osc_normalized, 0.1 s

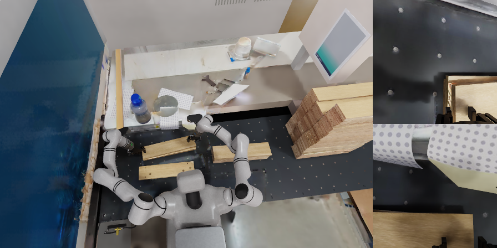R 437 -45 63, 11 21 -97, 16 -97 -19, 51. L 388 309 62, 4 -28 -96, 13 -95 29, 32. Camera -109 29 1288, 49 -3 -87, -11 -99 -2

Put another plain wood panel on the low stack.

[-0.006, 0.035, 0.002, 0.000, 0.000, 0.000, -0.60, 0.003, -0.038, 0.003, -0.005, 0.000, 0.002, 0.00]
